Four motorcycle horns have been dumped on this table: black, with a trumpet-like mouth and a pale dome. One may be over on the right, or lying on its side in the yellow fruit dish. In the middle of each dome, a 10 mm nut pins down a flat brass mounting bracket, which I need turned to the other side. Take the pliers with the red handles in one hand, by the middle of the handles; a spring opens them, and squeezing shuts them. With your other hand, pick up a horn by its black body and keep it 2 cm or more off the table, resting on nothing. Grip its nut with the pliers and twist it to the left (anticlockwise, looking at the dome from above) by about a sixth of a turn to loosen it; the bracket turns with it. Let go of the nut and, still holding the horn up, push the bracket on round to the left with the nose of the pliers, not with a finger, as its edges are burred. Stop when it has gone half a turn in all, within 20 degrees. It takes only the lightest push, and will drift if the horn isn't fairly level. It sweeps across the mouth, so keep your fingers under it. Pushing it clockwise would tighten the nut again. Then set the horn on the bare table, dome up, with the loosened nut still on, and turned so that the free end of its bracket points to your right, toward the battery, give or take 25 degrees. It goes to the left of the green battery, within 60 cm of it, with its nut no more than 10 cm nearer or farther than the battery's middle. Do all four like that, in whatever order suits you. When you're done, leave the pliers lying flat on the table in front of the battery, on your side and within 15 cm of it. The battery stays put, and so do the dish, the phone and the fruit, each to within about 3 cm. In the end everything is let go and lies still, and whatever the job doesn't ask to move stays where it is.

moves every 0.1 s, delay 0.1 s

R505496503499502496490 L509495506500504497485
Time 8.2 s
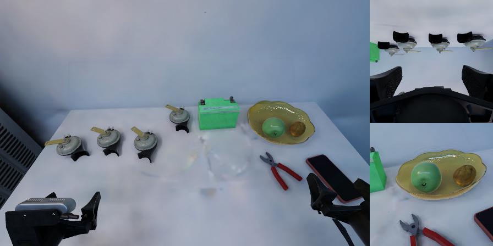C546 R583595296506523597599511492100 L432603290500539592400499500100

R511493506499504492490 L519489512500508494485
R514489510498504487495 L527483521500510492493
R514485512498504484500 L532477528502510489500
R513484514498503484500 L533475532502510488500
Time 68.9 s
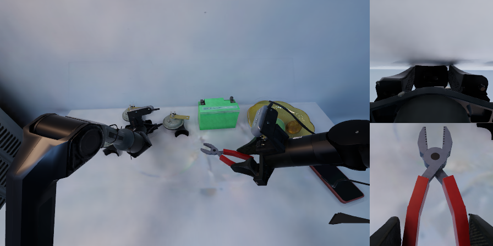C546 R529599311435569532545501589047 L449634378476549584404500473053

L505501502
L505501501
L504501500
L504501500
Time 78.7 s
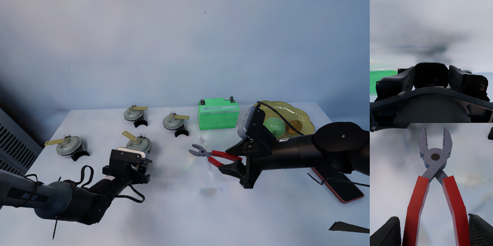C546 R521597309434569532544501590047 L460627324521559578403501526053

R492504504 L536485485505506498490
R492504504 L536484486505505498490
R493505505 L536485486505505498490
R493505505 L536486486505505498490
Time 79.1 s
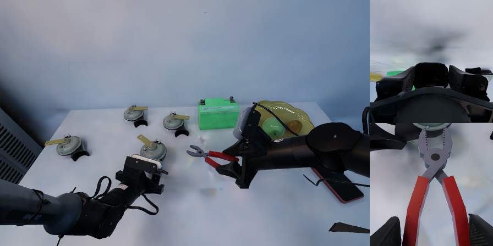C546 R519599310435569531544501590047 L472626317528559576406501534053

R493504505 L535485488505505497490
R494503504 L525485495504503497490
R494502504 L521486497504502497490
R495502503 L520487497504501497490
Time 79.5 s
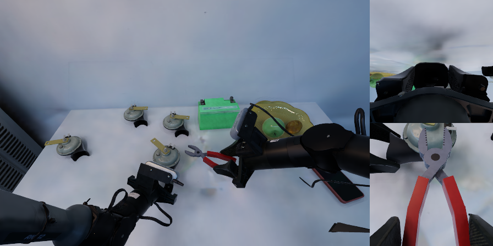C546 R518600311435569532544501590047 L481625311533558574409500541053

R495503503 L520487497504502497490
R495502503 L517488498504501498490
R495502503 L514489500504501498490
R496502502 L512490500503501498490
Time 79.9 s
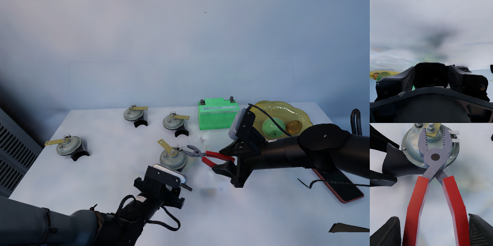C546 R517601311435569532544501590047 L487623308536557574410500544053

R496502502 L511491501503500498490
R496502502 L511491501503500498490
R496502502 L511491501503500498490
R496502502 L510490502503501497490
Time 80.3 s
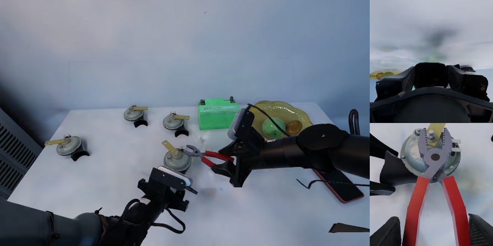C546 R517601311435569532544501590047 L490623307537557573411500545053

R496502502 L508491503503500497490
R497501502 L505491504503500498490
R497501502 L505491504503500498490
R498500501 L504491505503499497490
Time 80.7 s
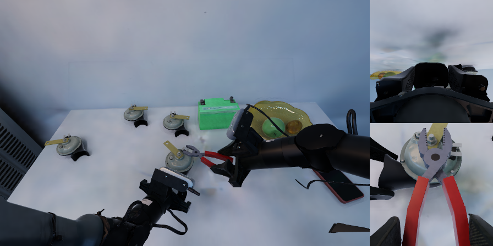C546 R516601312435569532544501590047 L491623306537557573411500546053

L504491505503499497490
L504490505503499497490
L503491504503499498490
L502493504503500498490
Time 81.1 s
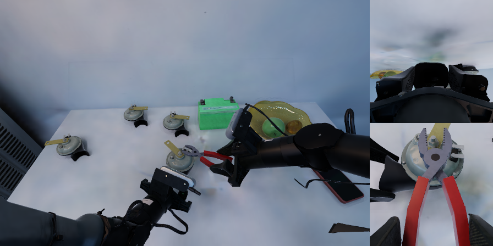C546 R516601312434569531544501590047 L491623307538557573411500546053

L501494503
L500496502
L500498501
hold
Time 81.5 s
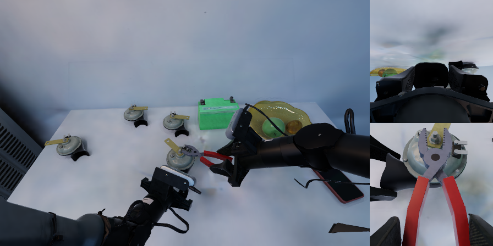C546 R516601312434569531544501590047 L492621307538555574411500546053

hold
hold
hold
hold
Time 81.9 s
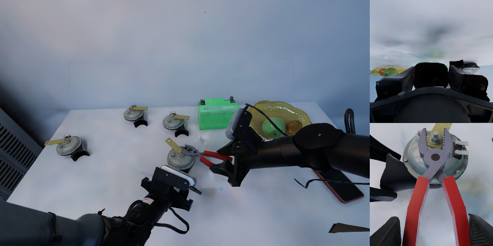C546 R516601312434569531544501590047 L492621307539554574411501546053

hold
R500505501501500499504
R500509501
R498511502
R496512502
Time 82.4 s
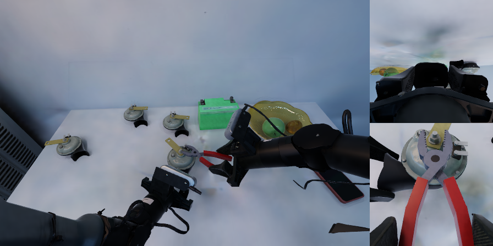C546 R516602313435569532544499590051 L492621307539554574411501546053

R496512502
R495509502
R494505502
R493503502
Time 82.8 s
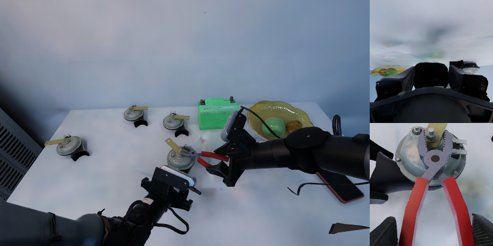C546 R514605314435569533544499590052 L492621307539554574411501546053

R492501504
R495500503
R497500502
hold
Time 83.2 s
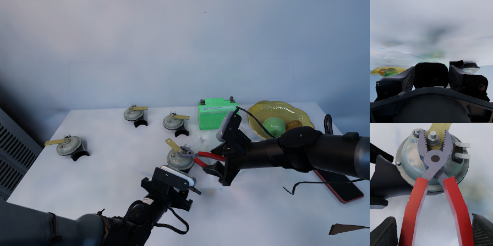C546 R512606315436569532544499590052 L492621307539554574411501546053

hold
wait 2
R499499499499500501460
R499498498499500501460
R501499501500496500474 L498500500499504500490
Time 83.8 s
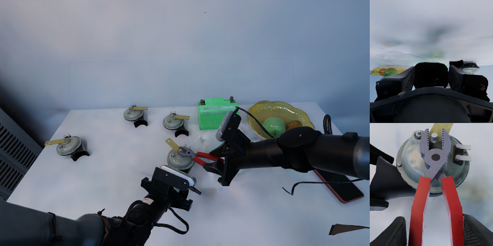C546 R512606315435569532544499590033 L492621307539554574411501546053

R502499504500491500484 L496500500499508500490
R504500507501484500484 L494501500499514500490
R506501509501479499485 L493503499498519500490
R506502510501477499490 L492503498498522501490
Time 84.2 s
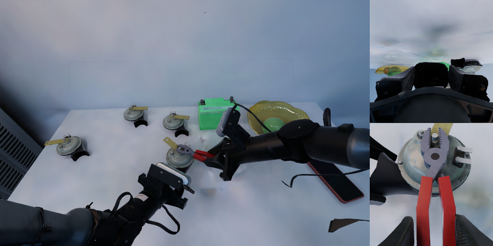C546 R512605317432568526537501593028 L490620309546553571416501554053

R506502509501476499490 L493503498497523501490
R505502508501477499490 L494503498497522501490
R504502507502479499490 L495503498498519501490
R504501505502482500490 L497502499499516500490
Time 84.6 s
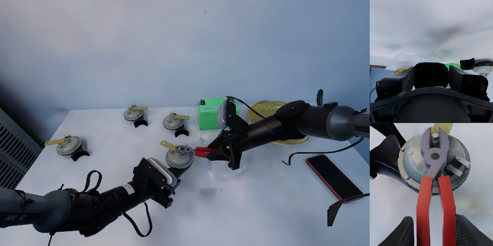C546 R513606321427568510514501599028 L486621309561555557430503572053

R503499503502489500490 L500500501500510500490
R503499503501490500490 L501500502500510500490
R502500504501489500490 L500501503500511500490
R502500506501487500490 L500500504500512500490
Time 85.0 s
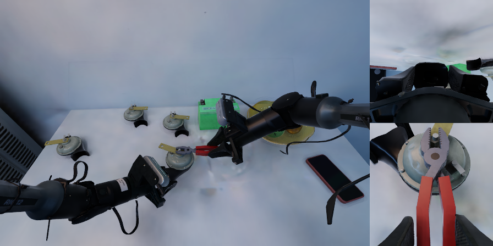C546 R513606323426568501502501600028 L484621310568555549440503580053

R502500504501488500490 L500500503499512499490
R502499501500492500490 L502500502500508499490
R502499499500495500490 L503500501500505499490
R502499498 L504500501
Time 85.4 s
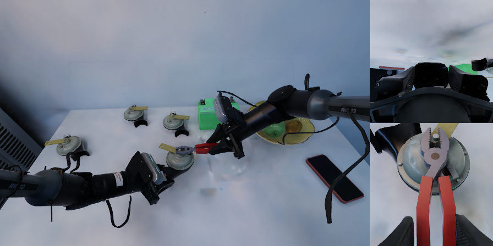C546 R513606325427568494492500600028 L483621310573555541448505585053

R501499498 L504499502
R501499498 L504499502
R501499498 L504499502
R501499498 L503499501
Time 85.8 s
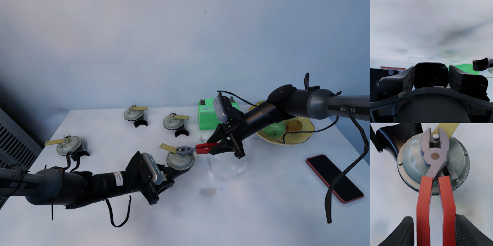C546 R514606325427568493491500600028 L483621311573555540449505586053

R500500497 L502499501
R500500497
R499500497
R499500497
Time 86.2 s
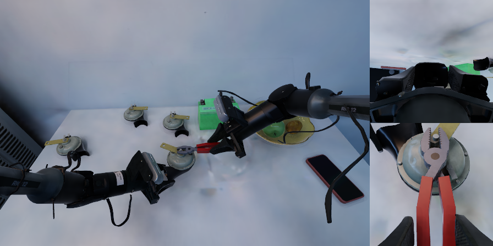C546 R514606325427568493490500600028 L483621311574555540450505586053

R500500498
hold
R499495498500500502521
R499489498499500504521
R498483500498506502513
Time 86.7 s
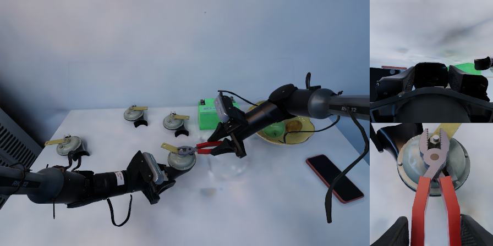C546 R514606325426567492489500599042 L484621311574554539451505587053

R497477503497513499500 L498502501
R495479506496519495500 L497502501
R495486508495522490500 L497502501
R496491510495524487500 L498502501
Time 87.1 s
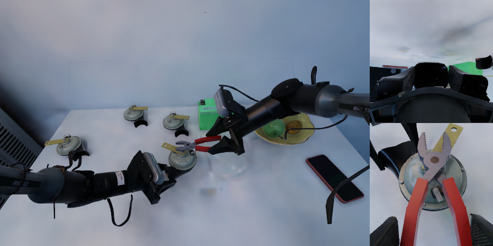C546 R512600324427568497499504600049 L484620310575554539451505587053

R498492512496525486500 L498502501
R498490514497525487500 L498502501
R498489515498525487500 L498502501
R497490515498525487500 L498502500
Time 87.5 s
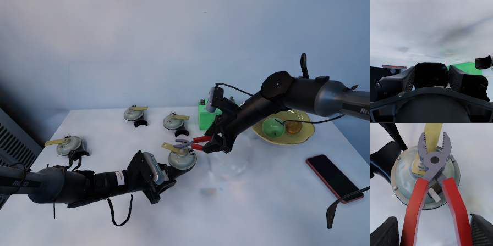C546 R510599325440580506521509597049 L484620311574554539451505587053

R496491515498524486500
R495495514498518488500
R496500512498511491500
R497506508498506492500
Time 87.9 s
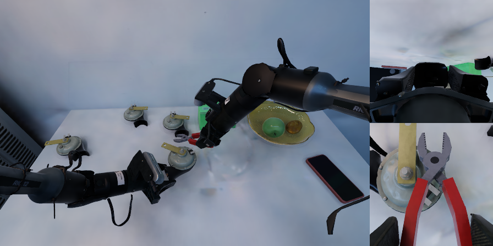C546 R508597327455589513541508591050 L484621311574554540450505587053

R497507508498504493500
R496506508498504493500
R495505508498504494500
R497503507500504496500
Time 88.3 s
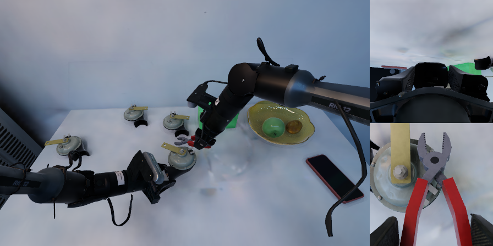C546 R507600328464593509543508590050 L484621311574554540450505587053

R499500507501504499500
R500499507502503500500
R500498508502503501500
R499498508502503501500
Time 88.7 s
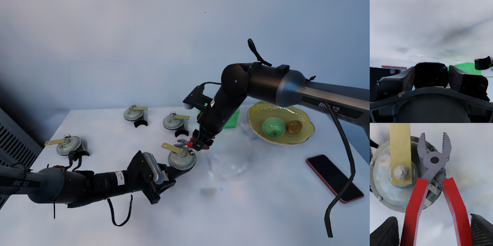C546 R506601328467594508544508589050 L484621311574554540450505587053

R499498508502503501500
R500498507502502501500
R500499506
R500499505
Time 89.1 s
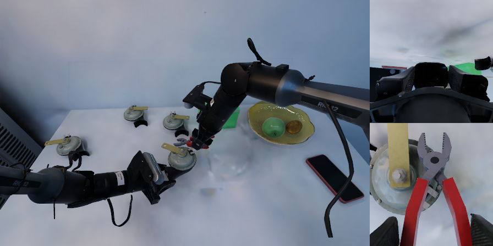C546 R506601328467594509545508589050 L484621311574554540450505587053

R500499504
R501499502
hold
hold
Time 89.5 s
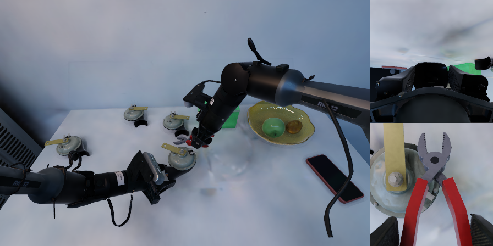C546 R506601329466594510546507589050 L484621311574554540450505587053

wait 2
R496499500501498502494
R491499500502496504494
R488499498502496503495
R487499494501497502500
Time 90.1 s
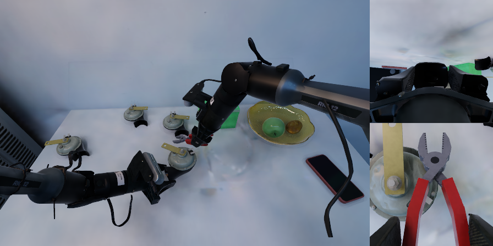C546 R505600330465593511545506589047 L484621311574554540450505587053

R484500489
R481500485 L500500501
R480500484 L499500502500499500490
R481499485499499501500 L497500502
